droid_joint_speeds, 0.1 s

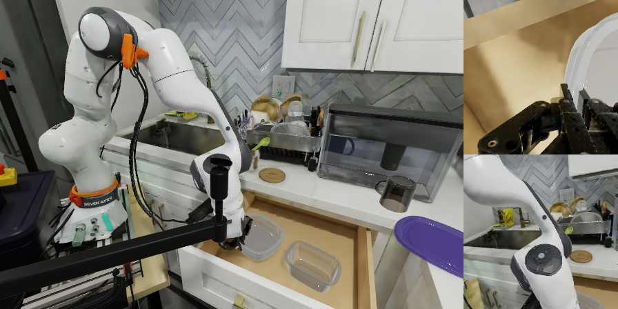R joints -30 20 -10 -138 55 160 -17, 374 -329 98, 24 7 -97, 93 25 25, 11. Camera 110 -771 664, 42 80 -42, 89 -46 0

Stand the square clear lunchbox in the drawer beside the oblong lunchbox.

[-0.05, 0.12, 0.08, 0.05, 0.18, 0.05, -0.16, 1.00]
